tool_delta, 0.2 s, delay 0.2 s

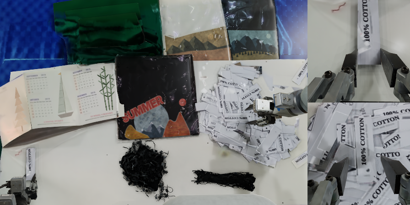R 334 1364 298, -50 87 0, 0 0 100, 47. L -432 1395 91, -4 77 64, 100 0 6, 30. Camera 1408, 0 97 25, 100 0 0

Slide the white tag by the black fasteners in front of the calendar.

R498501503500500500501 L500501500500500500514
